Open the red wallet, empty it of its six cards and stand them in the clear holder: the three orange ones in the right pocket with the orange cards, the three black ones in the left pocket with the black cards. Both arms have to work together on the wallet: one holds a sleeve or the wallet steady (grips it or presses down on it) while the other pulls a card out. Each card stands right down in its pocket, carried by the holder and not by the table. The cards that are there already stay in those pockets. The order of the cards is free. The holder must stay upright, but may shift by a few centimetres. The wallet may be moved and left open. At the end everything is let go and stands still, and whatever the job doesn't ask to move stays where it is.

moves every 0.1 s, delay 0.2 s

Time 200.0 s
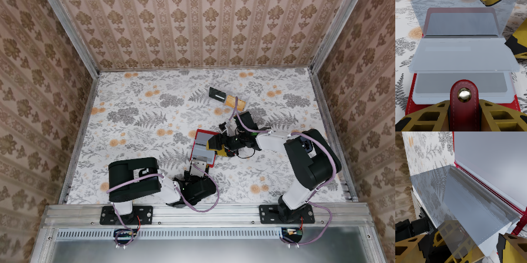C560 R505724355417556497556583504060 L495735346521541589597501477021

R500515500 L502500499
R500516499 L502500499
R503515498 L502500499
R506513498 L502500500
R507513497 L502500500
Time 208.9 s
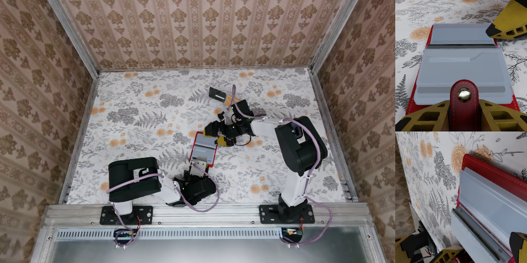C560 R504727370419559499559581501085 L495735347520541589597503477021

R501499499498502489509
R502498495497504482505 L502500500
R502497492495506478500
R503492489494508476500 L502500499
R505488489494509475500 L502500499
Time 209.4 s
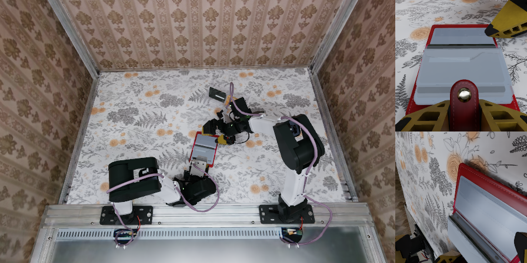C560 R504727372423564499564577501093 L495735347520541589597503477021

R507483490495510475500 L502500499
R509482491495510475500
R511488490495511475500
R512493489495511475500
R513498488494511474500
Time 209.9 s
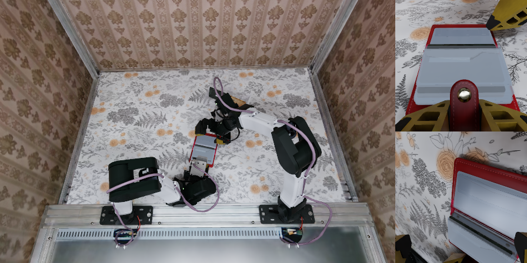C560 R500724370443582501582557493093 L495735347520541589597503477021

R514502488493511474500
R514507489493511473500
R516513487492511471500
R517514486491511470500
R518511486492511470500
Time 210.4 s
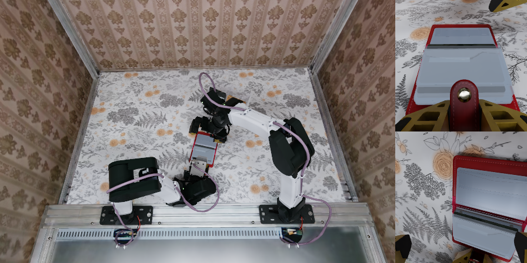C560 R498720369463593504591537484093 L495735347520541589597503477021

R519508486492511471500
R521507485492510470500
R522512486493508476500
R524516487494506481500 L502500500
R526518487495504485500 L502500500
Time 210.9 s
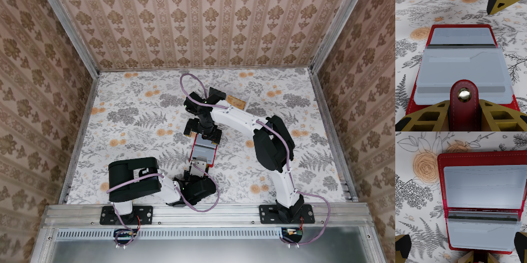C560 R495722368487599502596513474093 L495735347520541589597503477021

R523517489496503488500 L502500499
R521520489496502489500 L502500499
R519520490496501490500 L502500499
R516519492497501491500
R515520493497501492500
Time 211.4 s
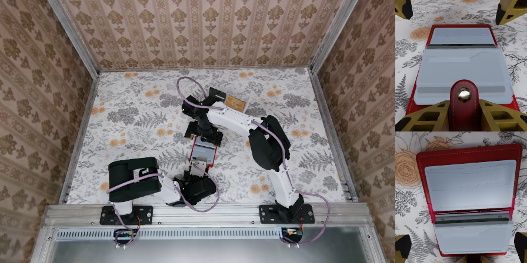C560 R497725366494600500595506470093 L495735347520541589597503477021

R515519492497501492500
R515516492497501492500
R514513493497501492500
R514511493497501492500
R514511493497501492500
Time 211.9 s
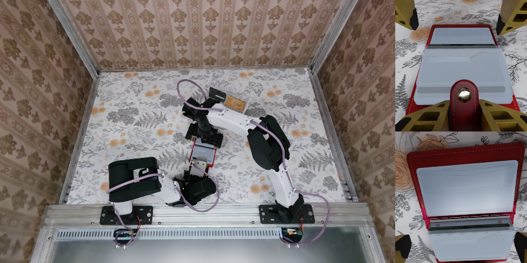C560 R498728366495600500595505470093 L495735347520541589597503477021

R514511493497501492500
R514511493497501492500
R514511493497501492500
R514510493497501492500
R513509493497500493500
R512506492497500494500
R511504492497500495500
R510503493498500495500
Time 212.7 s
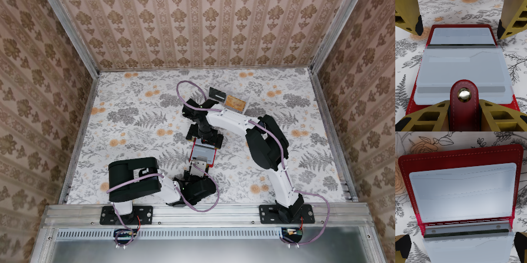C560 R499730366497600500595503469093 L495735347520541589597503477021

R510503493498500495500
R509502493498500496500
R509502493498500496500
R508502494498500496500 L502500500
R508501494498500496500
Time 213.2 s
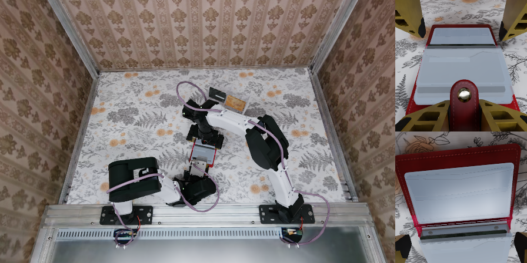C560 R499731366498600500595502469093 L495735347520541589597503477021

R508501495498500496500
R508501495498500496500 L502500499
R508501495498500496500 L502500499
R507501494498500496500 L502500499
R507501494498500496500
R507501494498500497500 L502500500
R507501495498500497500
R507501495498500497500 L502500499
R507501495498500497500 L502500499
R507503495498500497500 L502500499
R506505495498499497500
R506506495498499497500
R505507496498498497500 L502500500
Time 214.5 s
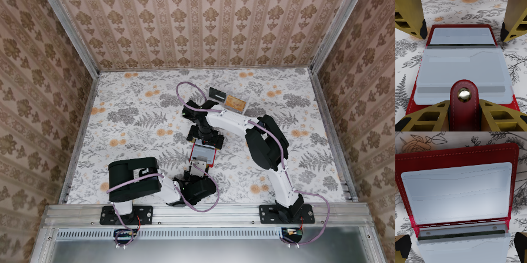C560 R500731366499600500595501470093 L495735347520541589597503477021

R504509497498498498500
R503510497498497498500 L502500499
R503510497499497498500 L502500499
R502509499 L502500499
R501509499
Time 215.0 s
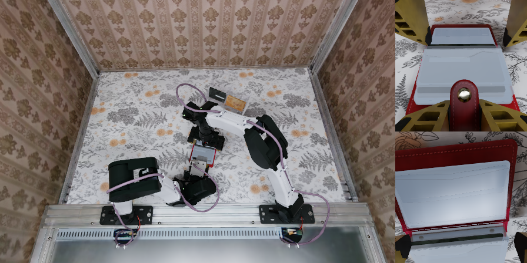C560 R501733365501600498595499470093 L495735347520541589597503477021

R500509500
R500510501
R499510501
R499508500 L502500500
R499506500 L502500500
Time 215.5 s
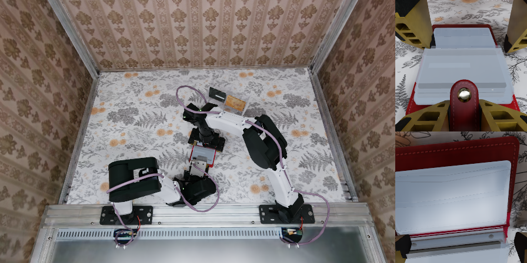C560 R501735364501600498595498470093 L495735347520541589597503477021

R500504499 L502500500
R500504499 L502500499
R500504499 L502500499
R500504499 L502500499
R500504499 L502500499
R500503499
R500503499 L502500500
R500503499
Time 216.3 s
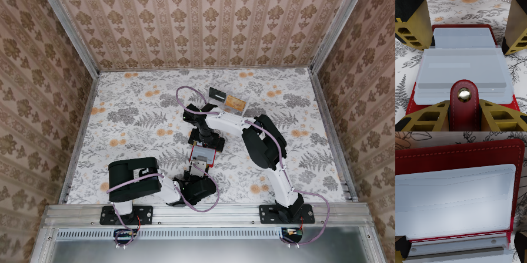C560 R501736365501600498595498470093 L495735347520541589597503477021

R500503499
R500503499 L502500499
R500503499 L502500499
R500493499 L502500499
R501482500
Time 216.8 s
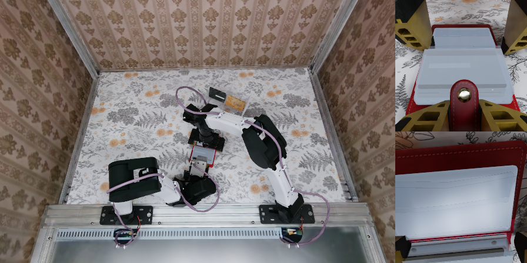C560 R501736365501600498596498471093 L495735347520541589597503477021

R501472501
R501463501
R503465498501498506493 L502500500
R507470493501496513493
R509472489502495518486
